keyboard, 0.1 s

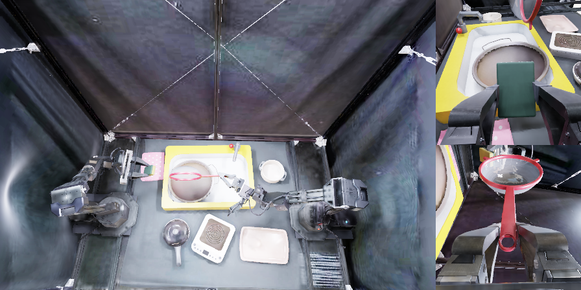R 31 998 355, -89 -5 46, -2 -99 -15, 15. L -297 1073 399, 97 26 -4, -5 4 -100, 34. Camera 1241, 2 90 44, 100 -2 0

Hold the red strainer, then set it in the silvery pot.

R> d16 f1 s3 k8 e3 j5 x15 L> x34
